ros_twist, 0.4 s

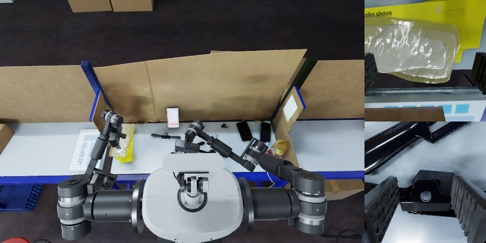R 427 12 33, 11 8 -99, -23 -97 -11, 44. L 474 426 114, -2 1 -100, -100 1 2, 80. Camera -171 21 1281, 56 1 -83, -1 -100 -2

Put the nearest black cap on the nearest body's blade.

right_twist: {linear: {x: -0.001, y: -0.020, z: -0.012}, angular: {x: 0.00, y: 0.00, z: 0.00}}
right_gripper: {position: 0.039}
left_twist: {linear: {x: 0.000, y: 0.000, z: 0.000}, angular: {x: 0.00, y: 0.00, z: 0.00}}
left_gripper: {position: 0.080}
